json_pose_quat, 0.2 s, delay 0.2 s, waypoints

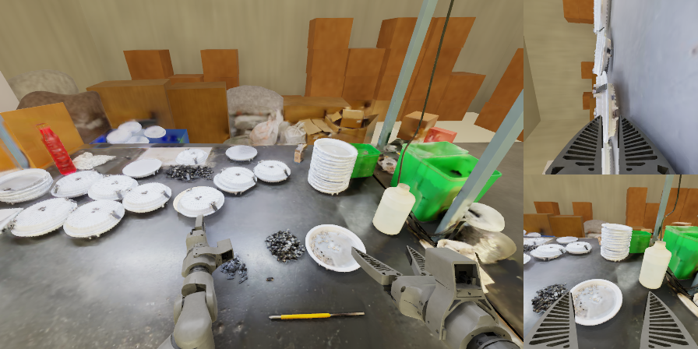R 208 -259 158, 92 1 -39, 1 -100 0, 119. L 436 247 35, 96 24 -17, -17 -5 -98, 26. Base. Camera -119 25 586, 84 0 -54, 0 -100 -1
{"right": {"position": [0.208, -0.259, 0.158], "rotation": [0.002, -0.835, -0.003, -0.551], "gripper": 0.119}, "left": {"position": [0.436, 0.247, 0.035], "rotation": [0.505, -0.604, 0.470, -0.398], "gripper": 0.026}, "base": [0.000, 0.000, 0.000]}

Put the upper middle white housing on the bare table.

{"left": {"position": [0.456, 0.252, 0.035], "rotation": [0.505, -0.601, 0.476, -0.396], "gripper": 0.025}, "base": [0.000, 0.000, -0.001]}
